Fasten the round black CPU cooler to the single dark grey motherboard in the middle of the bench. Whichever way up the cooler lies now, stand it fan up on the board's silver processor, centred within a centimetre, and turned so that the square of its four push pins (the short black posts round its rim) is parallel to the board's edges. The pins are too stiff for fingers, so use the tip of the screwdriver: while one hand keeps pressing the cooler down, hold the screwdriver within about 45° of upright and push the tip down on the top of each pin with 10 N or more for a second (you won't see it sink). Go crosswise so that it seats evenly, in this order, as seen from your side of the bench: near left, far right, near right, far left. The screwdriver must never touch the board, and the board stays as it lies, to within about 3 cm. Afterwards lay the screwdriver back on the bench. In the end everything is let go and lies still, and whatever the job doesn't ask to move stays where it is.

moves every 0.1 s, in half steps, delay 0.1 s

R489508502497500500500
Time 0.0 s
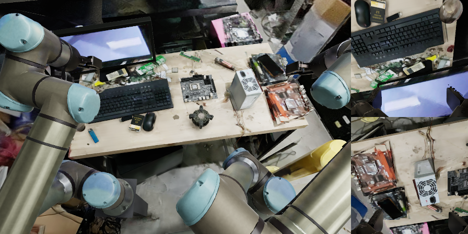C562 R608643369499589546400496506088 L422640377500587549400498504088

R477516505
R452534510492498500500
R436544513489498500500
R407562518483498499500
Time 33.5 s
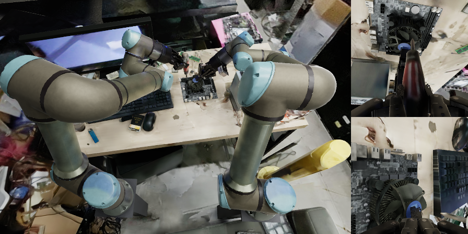C562 R528722428434574490427433489000 L514691422571565526467499594029

R500506497 L594502410525500509490
R500504497 L611504435525500509490
R500504497 L610518474524498508490
R500504497 L592532496521498508490
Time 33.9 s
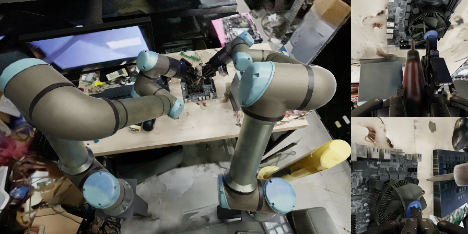C562 R528722428434574490427433489000 L533691409568564536467482593029

R500506497 L550548513513498505490
R500506497 L525550512507500502490
R500504497 L501546507
R500504497 L499538501
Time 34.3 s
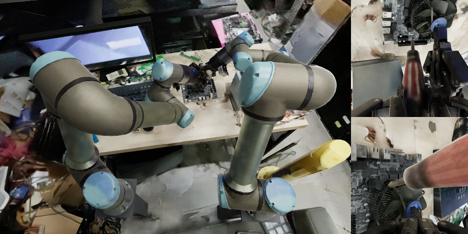C562 R528722428434574490427433489000 L540698411566563541467475591029

R500504497 L496528498
R500506497 L496528498
R500506497 L496522498
R500504497 L496516498
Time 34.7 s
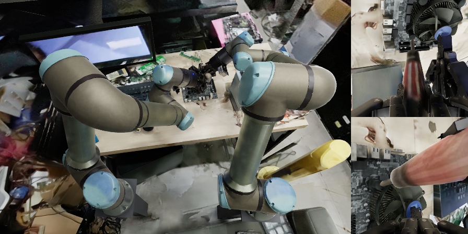C562 R528722428434574490427433489000 L540703411566563541467475591029

R500504497 L496512498
R500504497 L496512498
R500506497 L496510498
R500504497 L497510497
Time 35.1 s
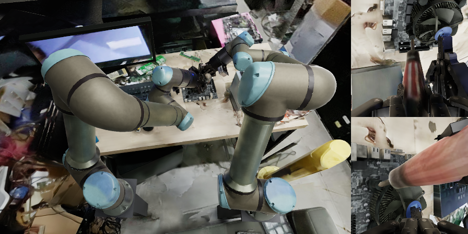C562 R528722428434574490427433489000 L539704411567562541467475591029

R500504497 L497510497
R500504497 L497510497
R500504497 L496510498
R500504497 L496510498
R500504497 L497510497
R500504497 L497510497
R500504497 L497510497
R500504497 L496510498
R500504497 L496510498
R500504497 L499498496
R500504497 L502486496
R500504497 L502458490
R500504497 L503432489497500500490
R500504497 L472432485490500498490
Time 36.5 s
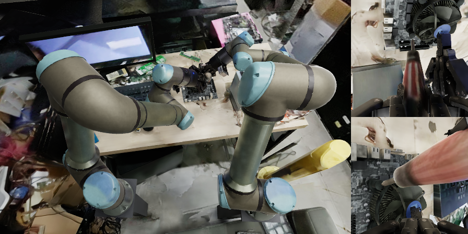C562 R528722428434574490427433489000 L539698410566563541467476591029

R500504497 L445444485486500497490
R500506497 L405470504480500494490
R500504497 L390486520476502492490
R500504497 L392498560475502491490
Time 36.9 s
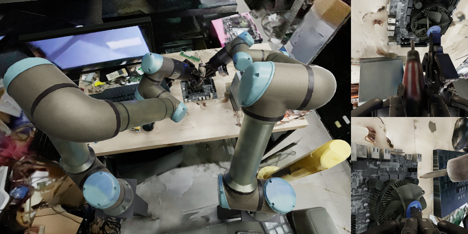C562 R528722428434574490427433489000 L526691411568565533467487594029

R500504497 L411494583476502492490
R500504497 L444502610476500492490
R500504497 L467508615476502492490
R500506497 L496524596483502494490
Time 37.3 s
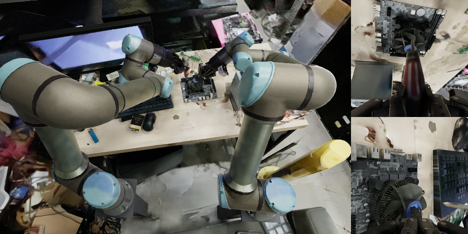C562 R528722428434574490427433489000 L514691425572566523468502595029

R500504497 L507538570487502495490
R500504497 L513548529493500498490
R500506497 L508548512
R500506497 L504538496
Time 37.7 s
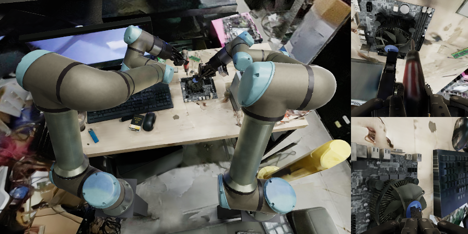C562 R528722428434574490427433489000 L515698437574565518468509594029

R500504497 L502534496
R500504497 L502526496
R500506497 L502526496
R500506497 L502520496
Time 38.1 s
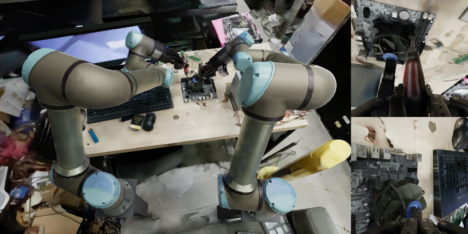C562 R528722428434574490427433489000 L515703437574565518468509594029

R500504497 L500514497
R500504497 L499514496
R500506497 L499514496
R500506497 L499514496
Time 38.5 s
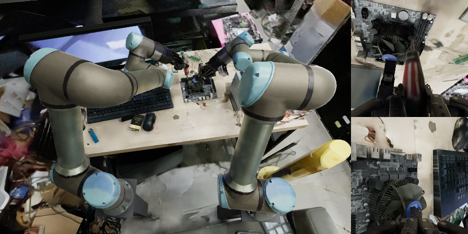C562 R528722428434574490427433489000 L515703437574564519469509595029

R500504497 L499512496
R500504497 L499512496
R500504497 L499512496
R500506497 L499512496
R500504497 L499512496
R500504497 L499512496
R500504497 L499512496
R500506497 L499512496
R500504497 L499512496
R500504497 L499512496
R500504497 L496502496
R500504497 L493492495
R500496497 L490468495494498503490
R500488497 L490444498494496500490
R509464495 L505432509480486496490
R516442496 L521440516465476494490
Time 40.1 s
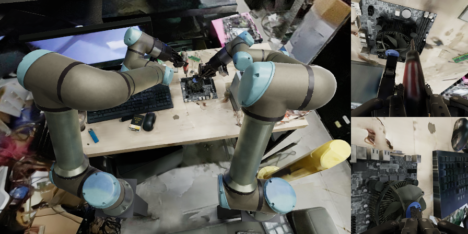C562 R528720427434574489426433489000 L514696437573566517466514593029

R540420490503498500540 L551464532441460492490
R559410487503498500540 L574482538427450492490
R583398480503500500540 L590502547411440492490
R596396477500500500540 L594508549408438495490
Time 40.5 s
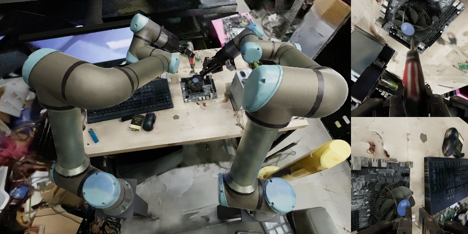C562 R538705425434574489427433488026 L525691444573568510443551565029

R604394474500500500540 L597518549407434497490
R606394473500500500540 L597522549407434499490
R594404475501502499537 L593538547407432502490
R584414476501500499524 L589550546406434505490
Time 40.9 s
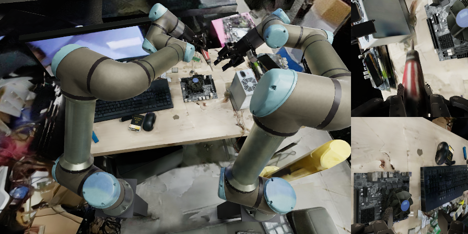C562 R556686420434574489427433489076 L542694453571570499430571499029

R559440484500500500511 L585574541408432509490
R543456490 L583582540408432512490
R519480496 L582592538410432515490
R510488499 L581590540412434517490
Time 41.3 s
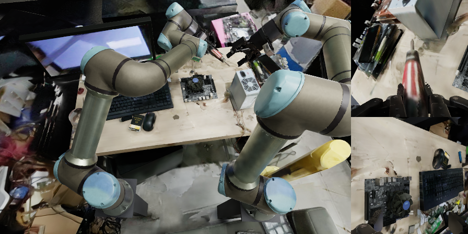C562 R565678417434574489427433489088 L557708461569571489441546433029

R501496499 L577590535422442515490
L571590530433450516490
L559584519456466511490
L552578515470478509490
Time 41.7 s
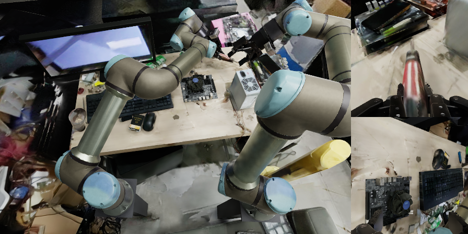C562 R565678417434574489427433489088 L570724468568571480466506406029

L535568506487492504490
L527558502494496503490
L513542499
L508532500
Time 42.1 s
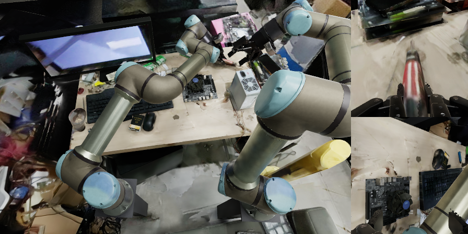C562 R565677417434574489427433489088 L575735469567571479470500404029

L504518499
L503514497
L503506497
L501504499
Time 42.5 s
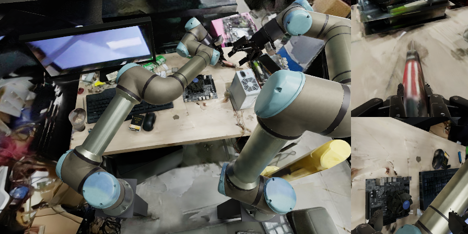C562 R565677417434574489427433489088 L575737469567571479470500404029

L503504497
L503504497
L503502497
L500502497
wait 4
L501502499500500500530
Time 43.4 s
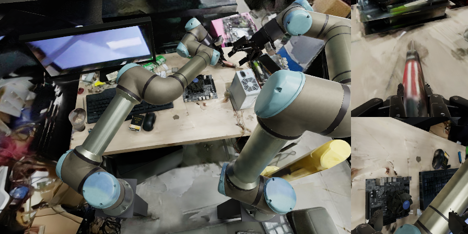C562 R565677417434574489427433489088 L576737469567571479470500404029

L501502499500500500530
L501502499500500500530
L500502500500500500521
L500494500500500500510
